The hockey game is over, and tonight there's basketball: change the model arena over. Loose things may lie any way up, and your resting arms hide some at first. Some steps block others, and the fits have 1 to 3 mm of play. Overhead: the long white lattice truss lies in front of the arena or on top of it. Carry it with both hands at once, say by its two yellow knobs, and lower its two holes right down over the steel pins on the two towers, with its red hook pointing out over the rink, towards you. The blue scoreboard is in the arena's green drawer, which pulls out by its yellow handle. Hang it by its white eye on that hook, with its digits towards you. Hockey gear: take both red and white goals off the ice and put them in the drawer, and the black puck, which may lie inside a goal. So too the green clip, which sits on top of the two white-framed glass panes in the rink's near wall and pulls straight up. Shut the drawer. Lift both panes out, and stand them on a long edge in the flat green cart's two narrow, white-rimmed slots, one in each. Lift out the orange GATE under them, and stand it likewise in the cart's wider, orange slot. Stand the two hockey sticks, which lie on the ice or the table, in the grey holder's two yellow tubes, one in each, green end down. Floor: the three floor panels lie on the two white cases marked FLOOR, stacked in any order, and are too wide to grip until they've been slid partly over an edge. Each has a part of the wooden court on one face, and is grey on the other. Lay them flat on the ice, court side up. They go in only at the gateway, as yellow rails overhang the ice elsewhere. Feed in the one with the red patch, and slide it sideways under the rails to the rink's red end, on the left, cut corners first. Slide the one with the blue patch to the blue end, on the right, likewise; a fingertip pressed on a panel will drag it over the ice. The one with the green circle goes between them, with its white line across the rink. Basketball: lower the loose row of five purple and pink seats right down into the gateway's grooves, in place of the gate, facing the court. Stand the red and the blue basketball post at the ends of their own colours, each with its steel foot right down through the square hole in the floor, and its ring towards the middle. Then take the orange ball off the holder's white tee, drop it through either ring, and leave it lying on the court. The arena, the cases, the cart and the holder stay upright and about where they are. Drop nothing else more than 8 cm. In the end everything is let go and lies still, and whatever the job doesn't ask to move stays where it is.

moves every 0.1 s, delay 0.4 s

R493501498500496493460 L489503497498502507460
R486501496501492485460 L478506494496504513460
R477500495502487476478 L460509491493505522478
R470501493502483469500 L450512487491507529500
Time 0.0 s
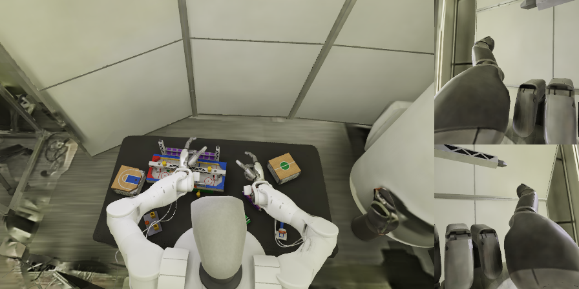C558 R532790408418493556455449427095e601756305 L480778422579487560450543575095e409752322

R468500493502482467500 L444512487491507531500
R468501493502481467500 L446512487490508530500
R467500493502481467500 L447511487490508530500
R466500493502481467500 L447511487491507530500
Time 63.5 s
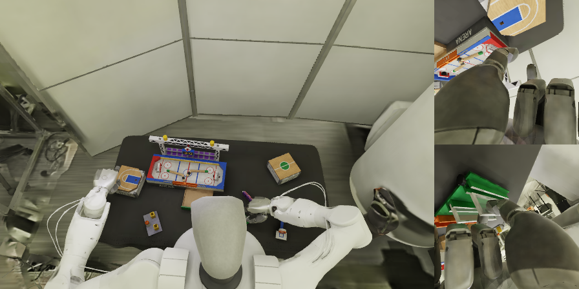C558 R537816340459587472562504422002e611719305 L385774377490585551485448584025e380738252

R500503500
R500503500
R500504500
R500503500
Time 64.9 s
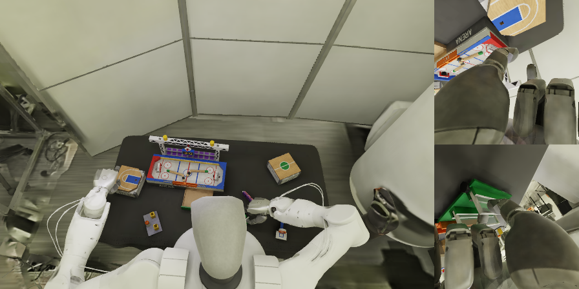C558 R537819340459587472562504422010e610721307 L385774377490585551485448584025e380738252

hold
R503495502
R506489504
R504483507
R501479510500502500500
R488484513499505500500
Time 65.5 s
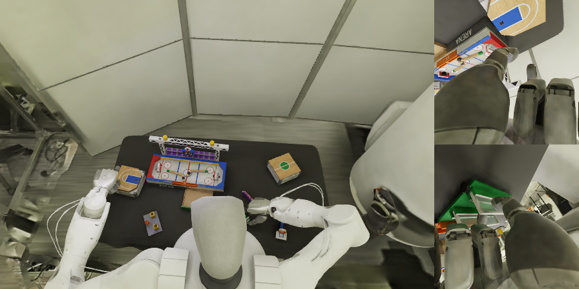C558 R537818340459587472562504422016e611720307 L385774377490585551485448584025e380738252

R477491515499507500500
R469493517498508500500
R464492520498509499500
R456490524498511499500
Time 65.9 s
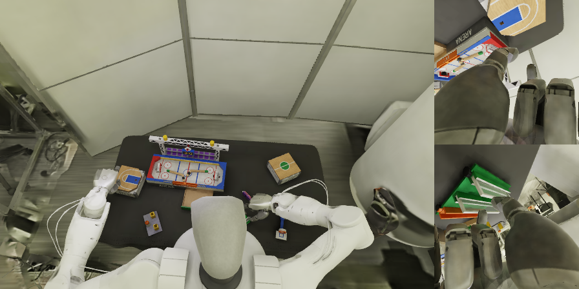C558 R537811344458587473560504420016e611717305 L385774377490585551485448584025e380738252

R451489527497513500500
R449492527497513500500
R448493527497513499500
R447495528497513499500
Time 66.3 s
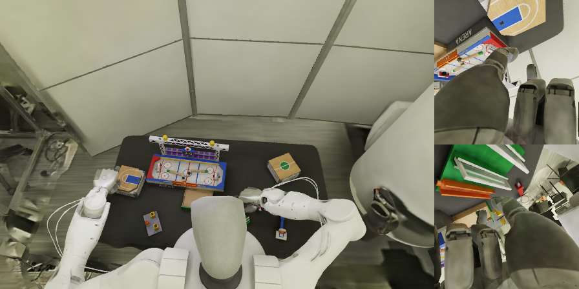C558 R523808352455586477548502412016e606717312 L385774377490585551485448584025e380738252

R447496528497512499500
R447498527497513499500
R447500527497513499500
R447501527497513500500
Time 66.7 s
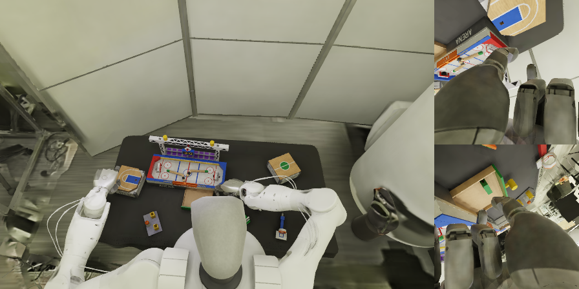C558 R501804364452586483529498404016e593719322 L385774377490585551485448584025e380738252

R448501526497513500500
R461501518498509500500
R474502511499505500500
R488502506
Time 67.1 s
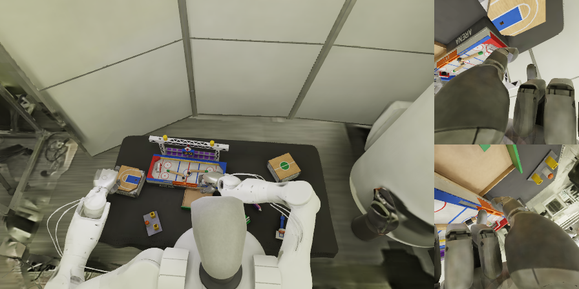C558 R478803377450586490508493401016e575723331 L385774377490585551485448584025e380738252

R496501500
hold
hold
hold
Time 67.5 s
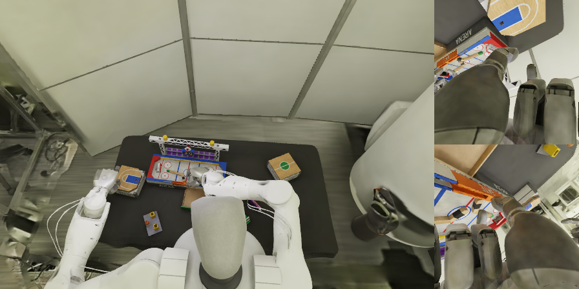C558 R464803384449586494496491400016e560728334 L385774377490585551485448584025e380738252

R498506499499500499509
R496512500498500499509
R493515499499500499505
R490516498
R493511499
R496505499
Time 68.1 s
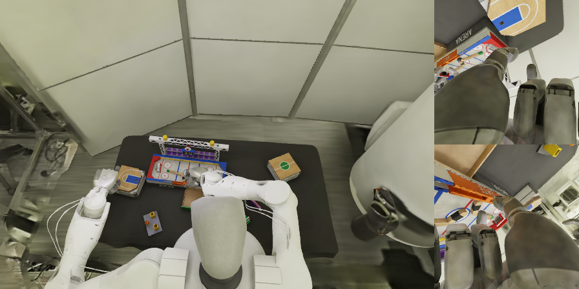C558 R463805384450586494496490401022e558729334 L385774377490585551485448584025e380738252

hold
hold
hold
hold
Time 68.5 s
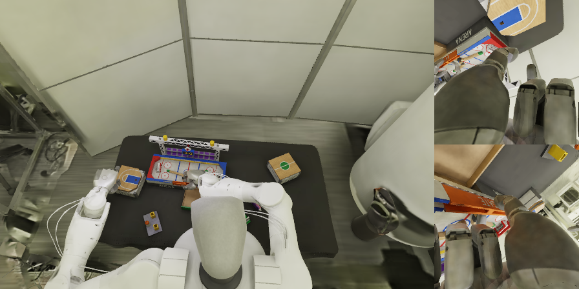C558 R460810383450587493496489401024e554733333 L385774377490585551485448584025e380738252

R500500501500500501475
R500500500500500501475
R501501499500500500492
R501501499500500499492
R501501500500500499492
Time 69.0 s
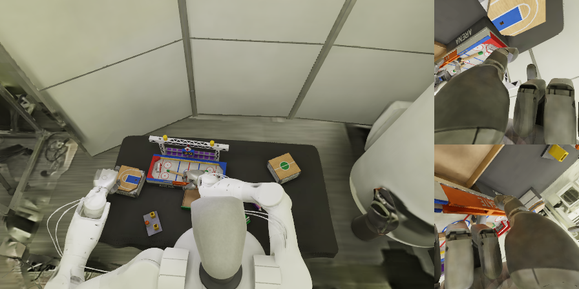C558 R460811384450586493496490401018e554733333 L385774377490585551485448584025e380738252

R501501500
hold
hold
hold
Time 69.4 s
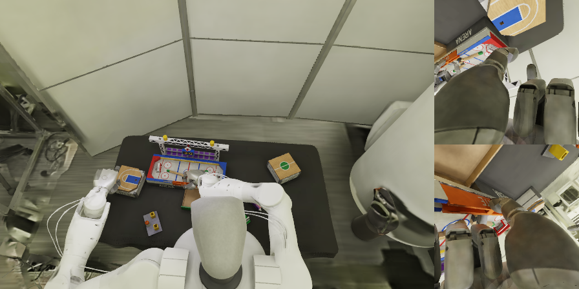C558 R460810384450586494496490401011e554733333 L385774377490585551485448584025e380738252

R500497499
R500494499
R501485500
R501478500
R514476492499495500492
R527476485500490501493
R545484479501484501493
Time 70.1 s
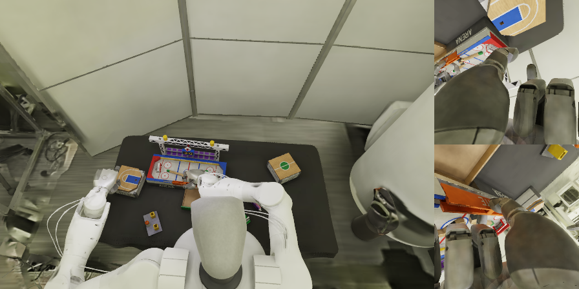C558 R460808384450586494496490401011e556731333 L385774377490585551485448584025e380738252

R556492472501479500493
R561502471501479500493
R559509471501479501493
R557518471501480500493
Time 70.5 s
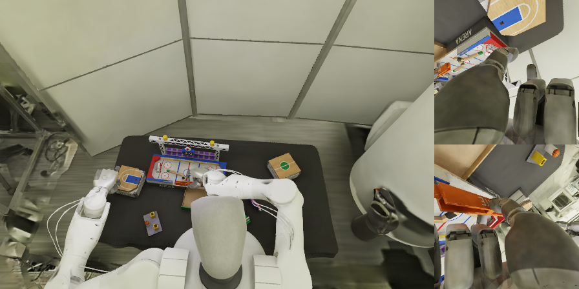C558 R468799378451586487508490401010e566724333 L385774377490585551485448584025e380738252

R555524472501481500493
R551530473500481501493
R548533474500482501493
R533523482500488500493
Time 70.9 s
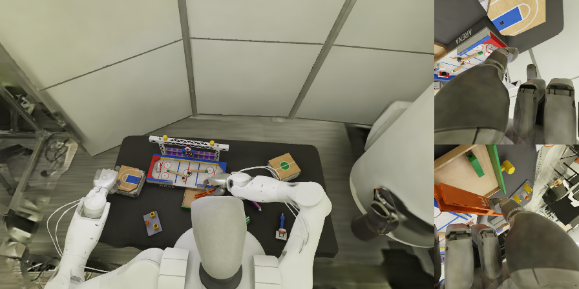C558 R493801366457586474540492409010e586719327 L385774377490585551485448584025e380738252

R518513491500494500493
R507505496
R501501499
hold
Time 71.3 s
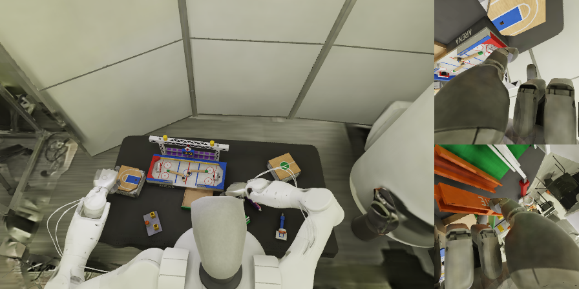C558 R514814355465586463563492422010e594721322 L385774377490585551485448584025e380738252

hold
hold
hold
R499500500503501499493
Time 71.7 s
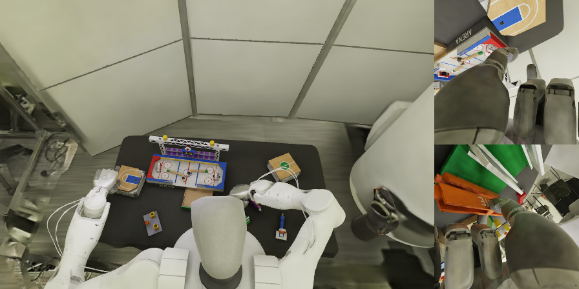C558 R517816354467586462565492425010e595722322 L385774377490585551485448584025e380738252

R498502500504501498493
R498502501503501498493
R499502500
R500503500
R500504500
R500504500
R500504500
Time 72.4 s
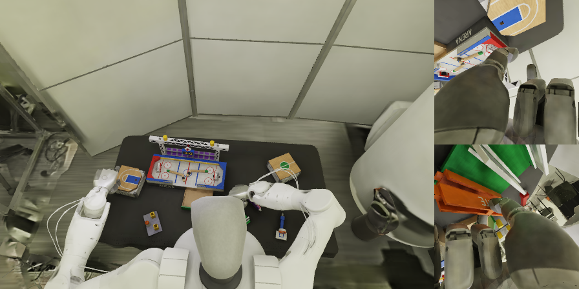C558 R516817354468589466564494424010e595722322 L385774377490585551485448584025e380738252

R500504500
R500502500
R500502500
R500503500
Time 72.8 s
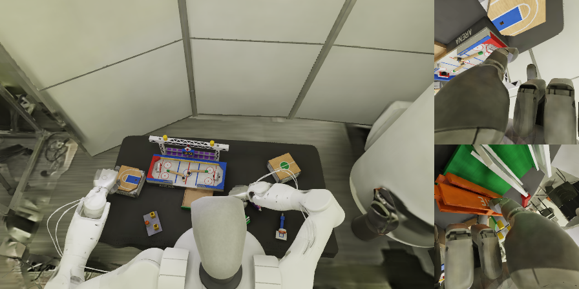C558 R516818354468589467564494424010e594722322 L385774377490585551485448584025e380738252

R500503499
hold
hold
hold
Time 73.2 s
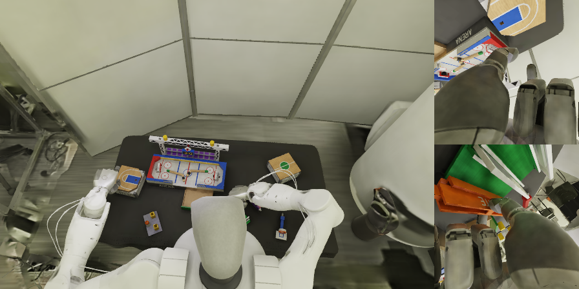C558 R516819354468589467564494424010e594723322 L385774377490585551485448584025e380738252

hold
R500500500501500500519
R500500500501500500519
R500500500500500500513
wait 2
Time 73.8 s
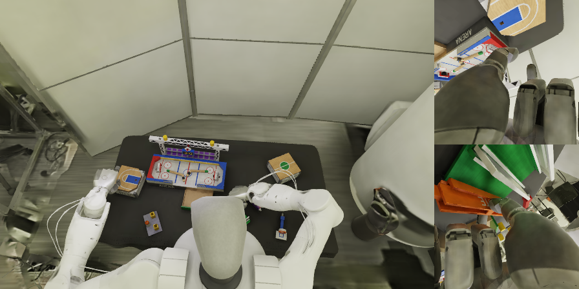C558 R516820354468589467564495424010e594723322 L385774377490585551485448584025e380738252

hold
hold
R503492503
R506485506
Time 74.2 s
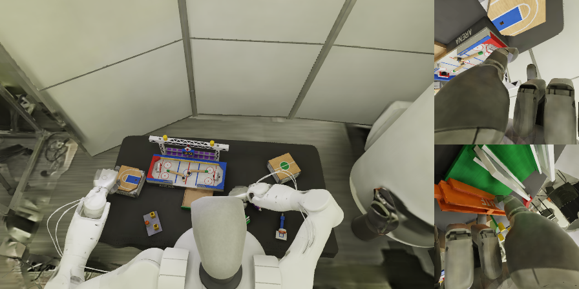C558 R516820354468589467564495424024e594723322 L385774377490585551485448584025e380738252

R500476518501504500500
R492469527501509499500
R482470535502514498500
R475473541503517497500
R471479544503518497500
R470484545502518497500
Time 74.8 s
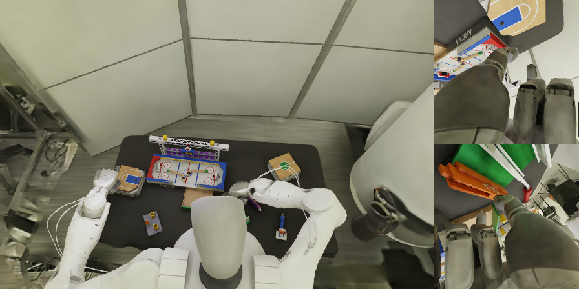C558 R516812359467589469561495421024e594719322 L385774377490585551485448584025e380738252

R469494544502519497500
R468501545503519497500
R468508544503519497500
R468513543502518498500
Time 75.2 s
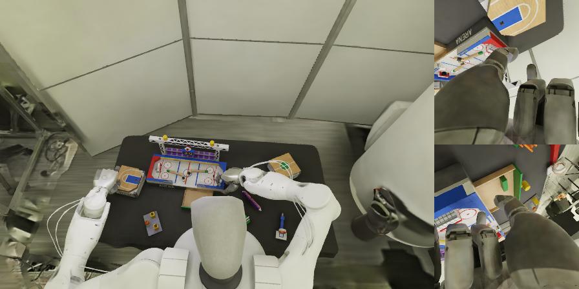C558 R505801377464591482538497407024e588716325 L385774377490585551485448584025e380738252

R476512530501513498500
R484509518501508499500
R493504509501504500500
R497501502
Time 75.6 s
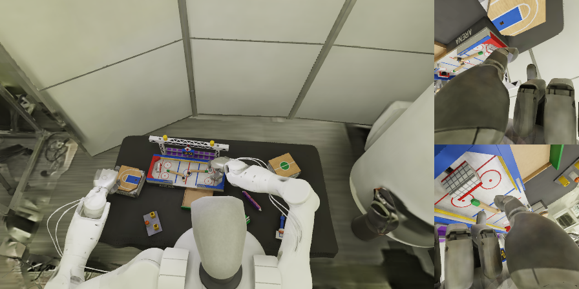C558 R492802397465594496509500400024e573720331 L385774377490585551485448584025e380738252

hold
hold
hold
hold
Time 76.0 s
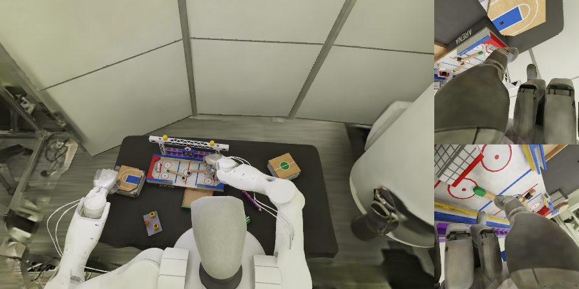C558 R486806404466594501499501400024e563726333 L385774377490585551485448584025e380738252

R498506500
R496512500499499499500
R494517499
R494518499
R496512500
R497506500
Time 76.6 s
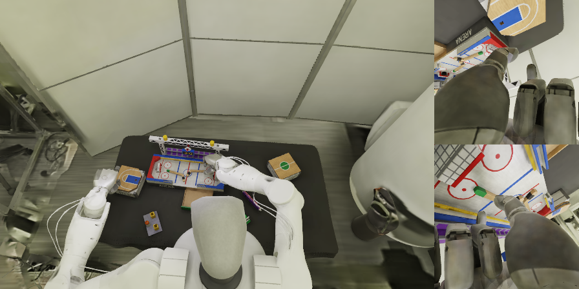C558 R486806404466594501498501400024e563726334 L385774377490585551485448584025e380738252

R499502500e502507499
Re503505499
hold
hold
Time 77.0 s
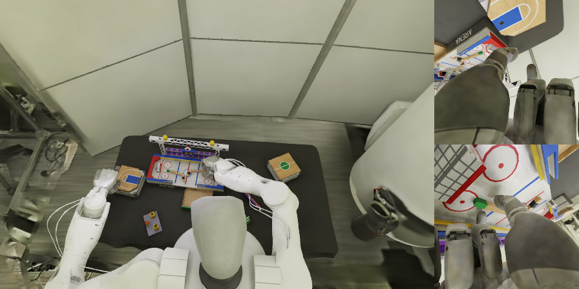C558 R484813404466594500499500400024e559731334 L385774377490585551485448584025e380738252

hold
R500502500500500500490
R500503500500500500490
R500503500500500500495
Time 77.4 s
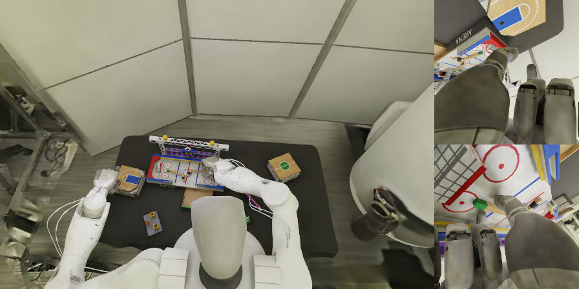C558 R484813404466594500499500400024e559732333 L385774377490585551485448584025e380738252

hold
hold
hold
hold
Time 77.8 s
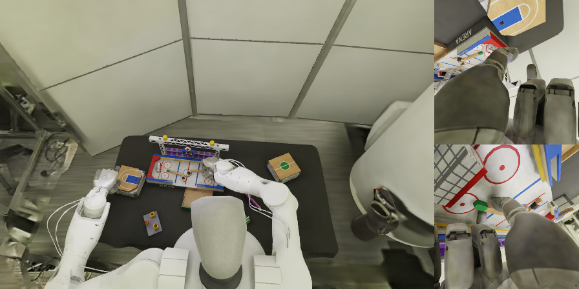C558 R484814404466594500499500400015e559733333 L385774377490585551485448584025e380738252

R500501499500500500486
R500501499500500500486
hold
hold
hold
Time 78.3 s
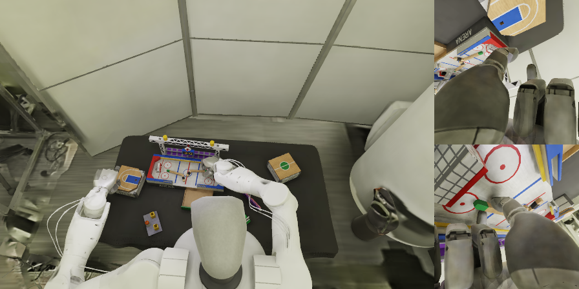C558 R483814404466594500499500400015e559733333 L385774377490585551485448584025e380738252

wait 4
R500493500 L514500500496500494500
R500485500 L529501501493500488500
R505475499499501502496 L548502502488499480500
R510469497498501503496 L561504501483499474500e492480528
R533475488492504512496 L565503502482500474500e492474533
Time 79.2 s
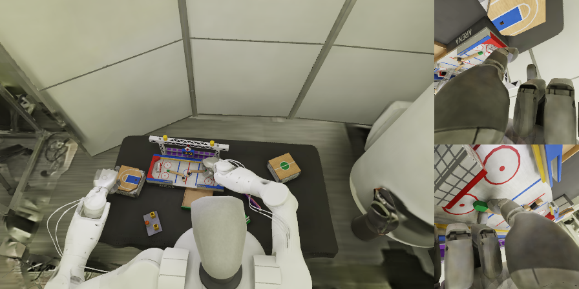C558 R483814404466594500499500400007e559733333 L385774377490585551485448584025e380738252

R553483478486507520496 L566504502482500474500
R559485475482509525496 L566503502483499473500
R552484471481509528496 L565503502483499473500
R532485470480510529496 L565504502482500474500
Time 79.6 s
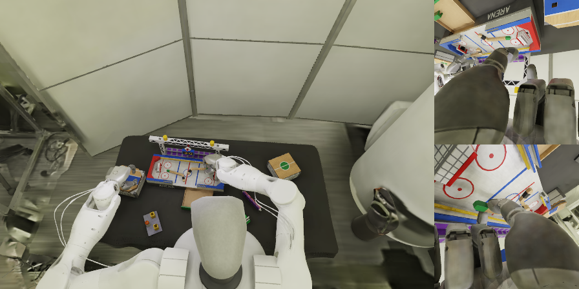C558 R485805403464593499499498400007e565727333 L404775378517592535471470591025e378734260

R512484469479510529496 L565504501482500474500
R487484469479509529496 L565505501483499474500
R470484470480509529496 L566506501483499474500
R471489477486507522496 L565505501482500474500
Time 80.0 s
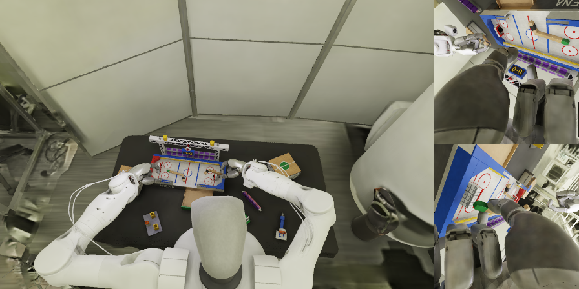C558 R508797390429568481493466406007e594728322 L436777380559580510466514593025e377722279

R479493486491504514496 L564505501483500474500e526511545
R489496494495502507496 L548505500488500481500e519514531
R496499498 L531504498491500488500
L515501500496500494500
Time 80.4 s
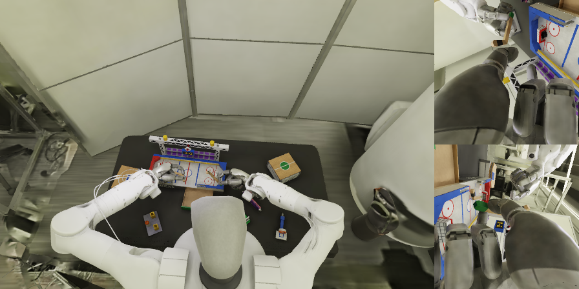C558 R502791377406526478501438422007e602735315 L464780381587550494477549584025e384713301

L504501500
hold
hold
hold
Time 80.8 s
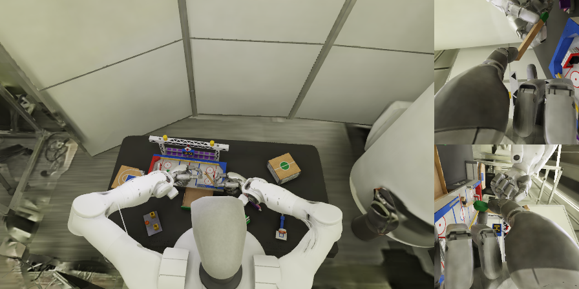C558 R498789374404516479505433426007e601738314 L481781382596525489492566575025e391717314

L506502498
L513504497
L518505497499501500500
L520505497
L513503498
L506501498
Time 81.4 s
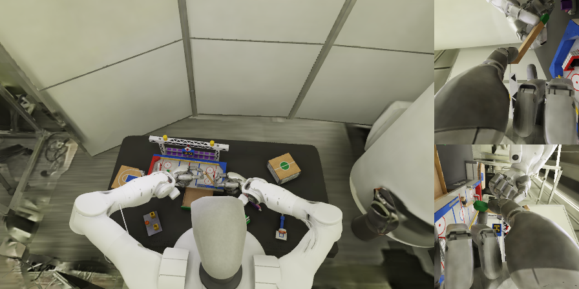C558 R498789375404516479505433426007e601738314 L484782382596524489492566575025e393717315

L502500499
hold
hold
hold
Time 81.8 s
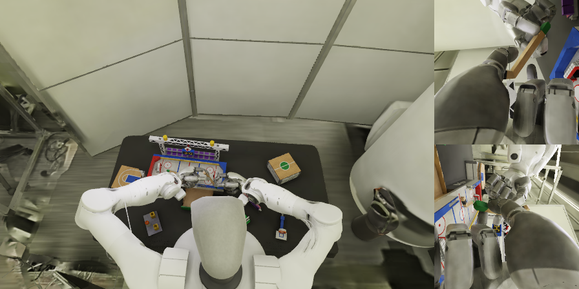C558 R498789375404516479505433426007e601738314 L490784381596524488493567574025e396718319

L500500500500500500474
L500500500500500500474
L500500500500500500495
L500500500500500500495
L500500500500500500495
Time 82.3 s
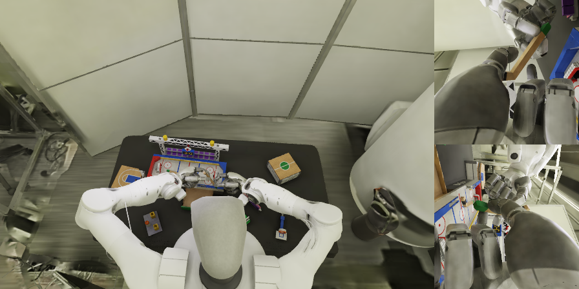C558 R498789375404516479505433426007e601738314 L490784381596524488493567574016e396718319

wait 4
R500500500500500500519
R500500500500500500519
R500500500500500500513
hold
hold
hold
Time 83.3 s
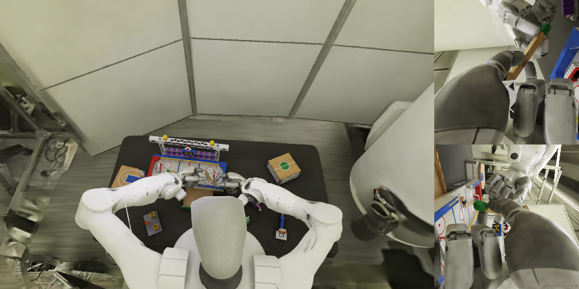C558 R498789375404516479505433426008e601738314 L490784381596524488493567574008e396718319

hold
R509498502 L489503492503500503495
R517497504 L477506484506499507495
R531495504504500493500 L461510474510498511495
R542493504508500487500 L450512466513497514495
R548491504513500479500 L446513464513497515495
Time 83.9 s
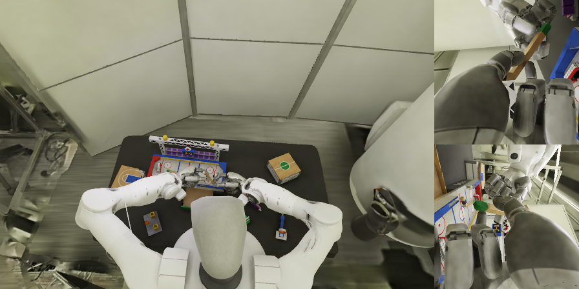C558 R499789375404516479505433426021e602738313 L490784380596525488492566575008e394718317

R550491501517500473500 L447512464513497515495
R551490502519501472500 L447512464514497514495
R550491502519501472500 L446512464514497514495
R550490501518501472500 L446513464513496514495
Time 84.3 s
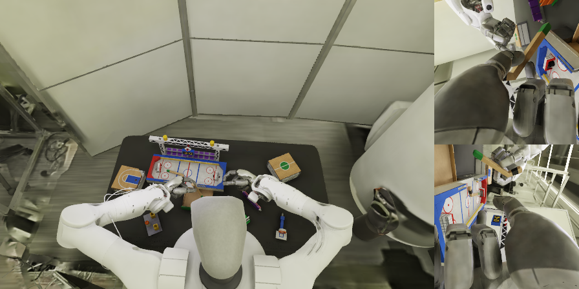C558 R513787376407532481496440420021e608732308 L473788367590544495480551584008e384718300

R550490501518501472500 L445514463513496514495
R549490501518500471500 L447514462513497515495e515480442
R549491500518500471500 L448514463512497515495e513467460
R550491500518501472500 L465510473508498510495
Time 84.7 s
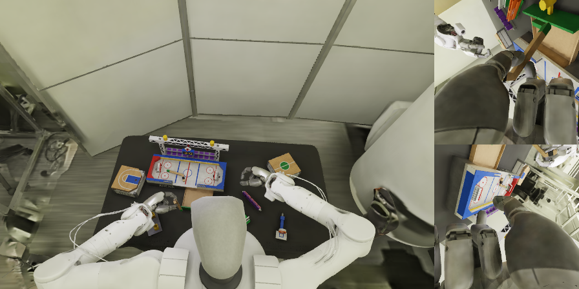C558 R534783377429570496477471407021e617722297 L450794350577563508469526591008e377727263

R550491500518501472500 L480505485505498505495
R548491500518500472500 L491502494502499502495e497485506
R547492500517500473500 L498501498e495486513
R535494500512501480500
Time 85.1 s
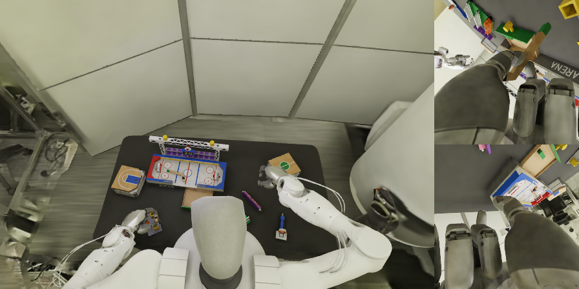C558 R555779378465592520473511404021e622718284 L430799335562575524462502592008e383723239

R523496500508501487500
R511498500504500494500 Le497493508
R503500499 Le497493508
hold
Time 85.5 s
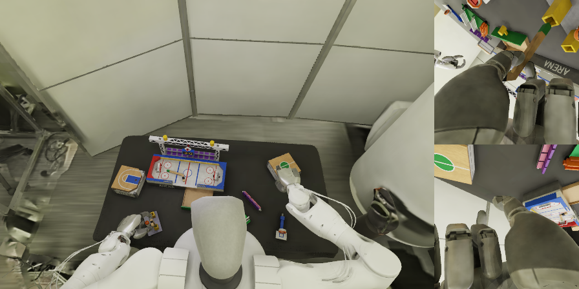C558 R573776378499590543483542411021e625720274 L426800332559576527461498592008e383718239

hold
hold
L499501501500501499495
L499503501
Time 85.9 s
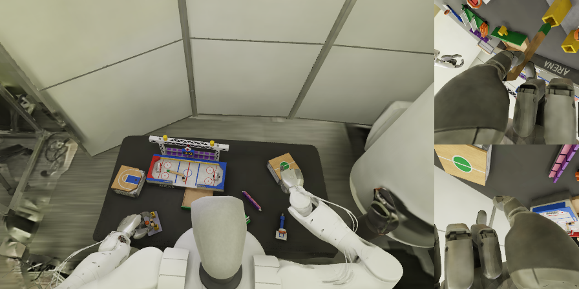C558 R579775378509587549488550414021e625721271 L426800332559576527461498592008e382716241

L500502501e496493514
L500502500e495491516
L500504499
L500504500
L500504500
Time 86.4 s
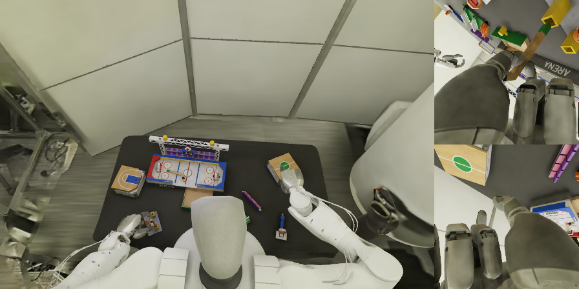C558 R579775378509587549488550414021e625721271 L426800332560576526461499592008e382716242

L500504500e497496512
L500504500e497495514
L501504499
hold
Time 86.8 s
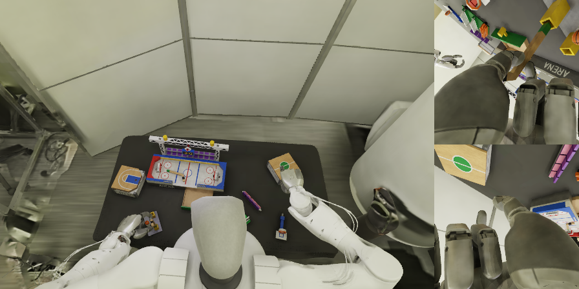C558 R579775378509587549488550414021e625721271 L426802332560576526462499592008e380714247

hold
hold
hold
L499503500
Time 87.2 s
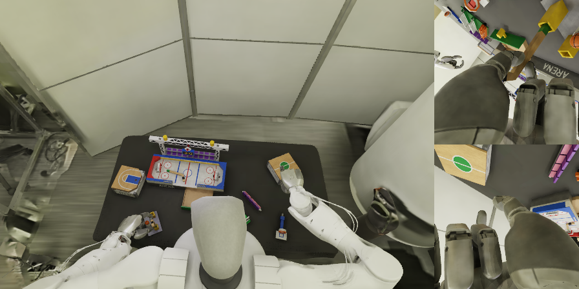C558 R579775378509587549488550414021e625721271 L426803332560576526462498592008e379713251

L499505500
L501508500
L501511500
L500511500
L500509501e497502516
L501506501e498500514
